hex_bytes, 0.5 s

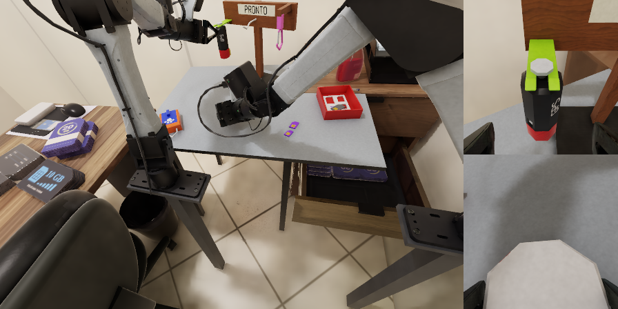R -60 397 550, -45 56 70, 88 16 44, 78. L -118 235 819, 60 35 72, 77 1 -64, 68. Camera 438, -10 73 68, 99 14 0

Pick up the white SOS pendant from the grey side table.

A7084C66B9407BCA454FB8008008008008008004DC
